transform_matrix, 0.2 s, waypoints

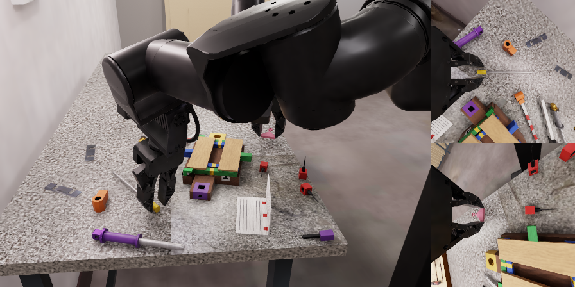R 257 -157 40, -4 -37 -93, 99 -11 0, 41. L 477 190 26, 18 -14 -97, -62 -79 0, 28. Camera 242 755 499, 16 -86 -48, -98 -18 0
right matrix: 0.101 0.994 -0.041 0.257 0.921 -0.109 -0.374 -0.157 -0.376 0.000 -0.927 0.040; gripper: 0.041
left matrix: 0.766 -0.616 0.184 0.477 -0.599 -0.788 -0.140 0.190 0.231 -0.003 -0.973 0.026; gripper: 0.028

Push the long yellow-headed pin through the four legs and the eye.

right matrix: 0.101 0.994 -0.039 0.257 0.921 -0.108 -0.373 -0.157 -0.375 0.002 -0.927 0.040; gripper: 0.000
left matrix: 0.769 -0.613 0.181 0.478 -0.597 -0.790 -0.139 0.190 0.228 -0.001 -0.974 0.017; gripper: 0.027
